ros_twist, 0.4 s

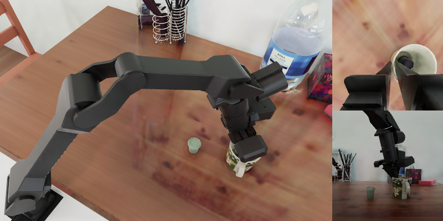R 372 -360 73, 21 -24 -95, -73 -68 1, 6. Camera -17 -358 616, 54 30 -79, 48 -88 0

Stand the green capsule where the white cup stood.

twist: {linear: {x: 0.000, y: -0.003, z: -0.001}, angular: {x: 0.01, y: 0.01, z: 0.00}}
gripper: {position: 0.021}
